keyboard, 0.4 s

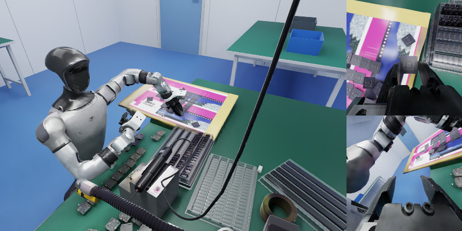R -190 559 800, -4 7 100, 74 67 -1, 54. L 38 623 932, 55 83 -10, -28 7 -96, 36. Camera 729, 0 57 82, 100 0 0

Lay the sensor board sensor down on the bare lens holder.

R> d41 r67 s81 i28 e10 j3 L> x10
